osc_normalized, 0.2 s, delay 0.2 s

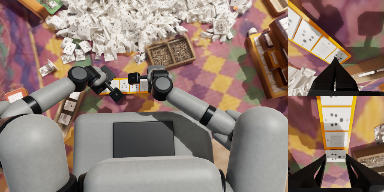R 327 -60 36, 1 0 -100, 100 0 1, 53. L 330 155 29, -1 1 -100, -67 74 1, 0. Camera 86 21 939, 21 -4 -98, -3 -100 3

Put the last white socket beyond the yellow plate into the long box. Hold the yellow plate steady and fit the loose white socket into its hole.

[0.001, -0.001, -0.008, 0.000, 0.000, 0.000, 0.75, 0.001, -0.002, 0.000, 0.000, 0.000, 0.000, 1.00]
